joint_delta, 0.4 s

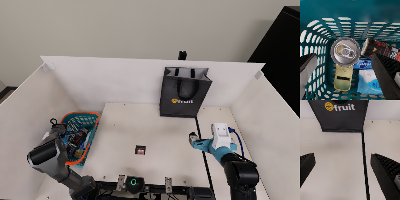R joints -1 41 -67 0 71 0, 205 -286 334, 76 1 -65, 1 -100 0, 94. L joints 34 101 -57 28 42 -76, 234 547 25, -4 36 -93, 100 5 -2, 92. Camera -66 -39 886, 65 3 -76, 5 -100 1

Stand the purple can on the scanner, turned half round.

L518541509525447480488
